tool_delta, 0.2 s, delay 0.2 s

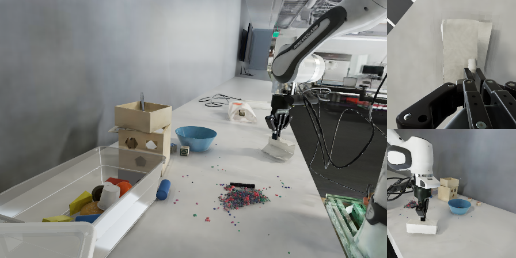R 351 284 929, 1 100 -1, -87 0 -50, 9. Camera 371, 2 29 96, 100 -7 0

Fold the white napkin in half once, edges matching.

R496487521501499501491
